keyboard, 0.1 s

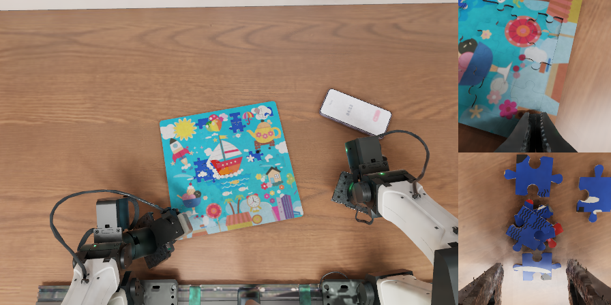R 273 866 194, 12 98 17, 92 -5 -38, 50. L -127 869 110, 60 75 28, 44 -1 -90, 0. Camera 890, -1 95 33, 100 2 0

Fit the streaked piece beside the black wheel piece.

R> f2
